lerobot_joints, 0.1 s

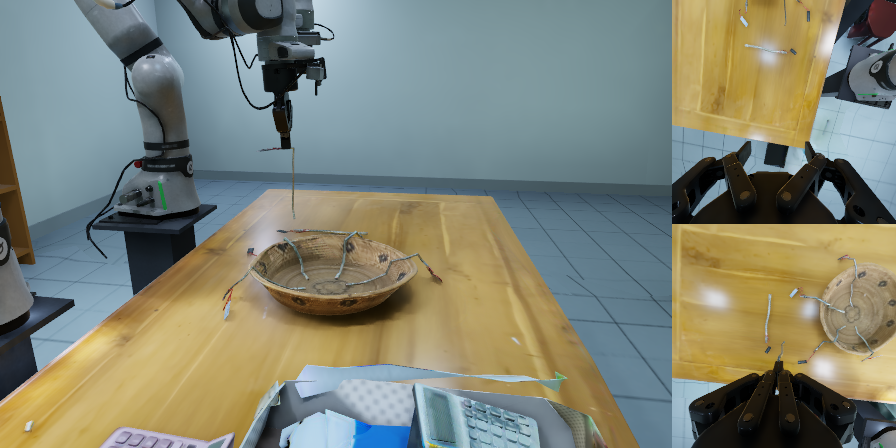R joints 22 16 36 -112 -14 125 58, 353 193 233, 5 0 -100, 12 -99 1, 3. L joints 22 -32 13 -146 8 115 107, 309 527 320, 0 0 -100, -98 -19 0, 87. Camera 646 -858 391, -16 94 -31, 99 17 0
{"right_j1.pos": 22.2, "right_j2.pos": 16.1, "right_j3.pos": 35.9, "right_j4.pos": -111.5, "right_j5.pos": -14.5, "right_j6.pos": 125.4, "right_j7.pos": 57.6, "right_grip.pos": 4, "left_j1.pos": 21.9, "left_j2.pos": -31.5, "left_j3.pos": 12.7, "left_j4.pos": -146.3, "left_j5.pos": 7.6, "left_j6.pos": 115.5, "left_j7.pos": 107.4, "left_grip.pos": 98}

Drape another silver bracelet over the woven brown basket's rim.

{"right_j1.pos": 21.6, "right_j2.pos": 16.5, "right_j3.pos": 36.6, "right_j4.pos": -110.9, "right_j5.pos": -14.7, "right_j6.pos": 124.8, "right_j7.pos": 57.7, "right_grip.pos": 0, "left_j1.pos": 21.9, "left_j2.pos": -31.5, "left_j3.pos": 12.7, "left_j4.pos": -146.3, "left_j5.pos": 7.6, "left_j6.pos": 115.5, "left_j7.pos": 107.4, "left_grip.pos": 97}
